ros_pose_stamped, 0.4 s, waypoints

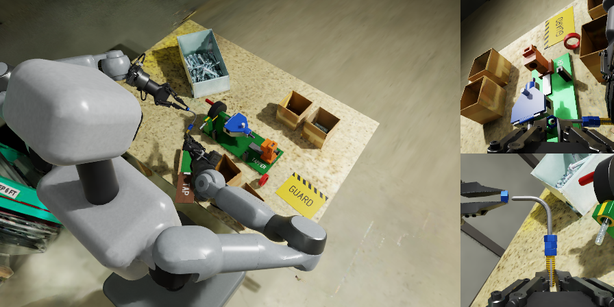R 393 172 131, 45 84 -31, 49 -52 -70, 10. L 440 206 225, 37 -72 -58, -82 3 -57, 14. Camera -47 -406 1143, 41 33 -85, 63 -77 0
right_pose: {position: {x: 0.3930, y: 0.1716, z: 0.1313}, orientation: {x: -0.803, y: -0.102, z: -0.340, w: 0.480}}
right_gripper: {position: 0.0097}
left_pose: {position: {x: 0.4399, y: 0.2061, z: 0.2250}, orientation: {x: 0.530, y: -0.714, z: 0.451, w: 0.073}}
left_gripper: {position: 0.0139}

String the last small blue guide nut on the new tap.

right_pose: {position: {x: 0.3930, y: 0.1717, z: 0.1311}, orientation: {x: -0.803, y: -0.102, z: -0.339, w: 0.480}}
right_gripper: {position: 0.0000}
left_pose: {position: {x: 0.4484, y: 0.1957, z: 0.2097}, orientation: {x: 0.531, y: -0.714, z: 0.450, w: 0.075}}
left_gripper: {position: 0.0000}
